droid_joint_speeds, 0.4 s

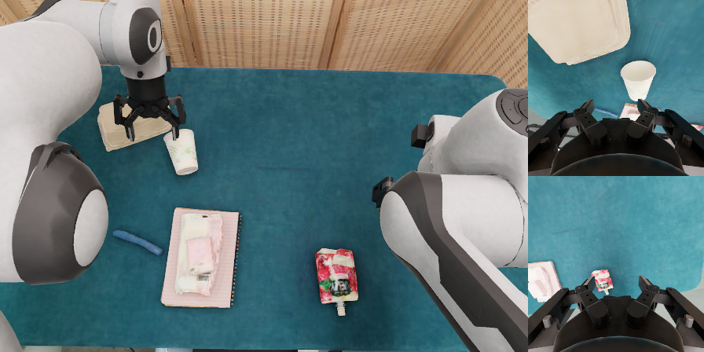R joints 9 -27 -15 -156 -8 129 -35, 369 -285 225, 0 0 -100, -16 -99 0, 85. L joints -9 37 7 -92 -3 99 -53, 555 219 108, -49 3 -87, 10 -99 -10, 85. Camera 172 -29 865, 37 0 -93, 3 -100 1

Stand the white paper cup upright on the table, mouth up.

[0.00, 0.00, 0.00, 0.00, 0.00, 0.00, 0.00, 0.00, -0.01, -0.10, -0.05, -0.27, -0.18, 0.34, -0.16, 0.00]
